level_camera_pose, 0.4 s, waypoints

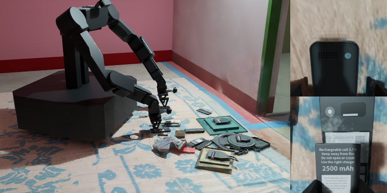R 67 848 1795, 11 99 11, 16 9 -98, 39. L 136 844 2156, 14 99 2, 10 0 -100, 71. Camera 883, 0 34 94, 100 0 0
R517712699511599511516509402039 L534711789514599502510500400071

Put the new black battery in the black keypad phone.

R518713698510599511516510402032 L534711789514599502510500400072
